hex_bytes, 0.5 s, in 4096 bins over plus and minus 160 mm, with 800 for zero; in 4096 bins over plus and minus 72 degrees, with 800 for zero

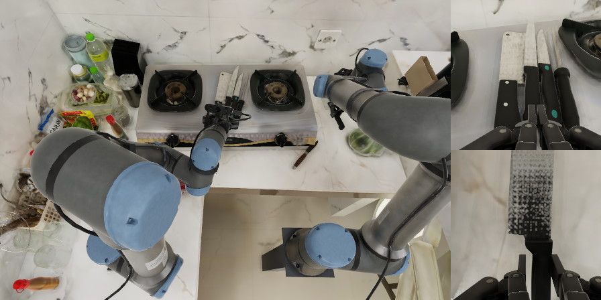R 496 882 635, 0 100 0, 97 0 24, 26. L 8 764 540, 16 54 83, 98 0 -20, 4. Camera 941, 2 89 46, 100 -2 0

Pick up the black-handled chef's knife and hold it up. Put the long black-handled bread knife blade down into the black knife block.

800800800800800800FFF6ED80B8B77FF8067FFFB4
